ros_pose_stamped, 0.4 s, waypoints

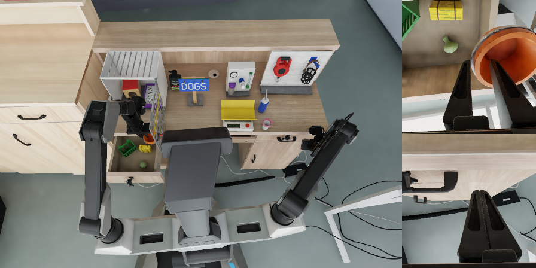R 336 -585 -41, 71 -7 -70, -9 -100 0, 0. L 391 219 64, 0 -8 -100, -11 -99 8, 19. Camera -109 -16 997, 46 -3 -89, -10 -100 -2
right_pose: {position: {x: 0.3359, y: -0.5853, z: -0.0410}, orientation: {x: 0.921, y: -0.044, z: 0.386, w: 0.018}}
right_gripper: {position: 0.0000}
left_pose: {position: {x: 0.3907, y: 0.2190, z: 0.0638}, orientation: {x: 0.998, y: -0.055, z: 0.004, w: 0.039}}
left_gripper: {position: 0.0192}

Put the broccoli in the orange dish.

left_pose: {position: {x: 0.3822, y: 0.2357, z: 0.1049}, orientation: {x: 0.998, y: -0.042, z: 0.009, w: 0.041}}
left_gripper: {position: 0.0573}
